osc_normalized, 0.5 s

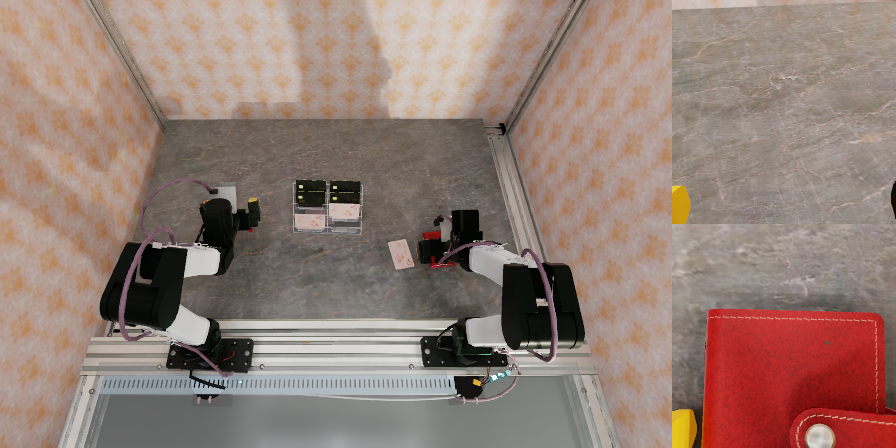R 277 -292 14, 47 6 -88, 12 -99 0, 92. L 382 282 93, 90 7 -43, 6 -100 -4, 93. Camera -160 1 943, 49 0 -87, -1 -100 0

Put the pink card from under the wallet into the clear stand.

[-0.029, -0.002, 0.189, -0.037, 0.044, -0.099, -1.00, 0.000, 0.000, 0.000, 0.000, 0.000, 0.000, -1.00]
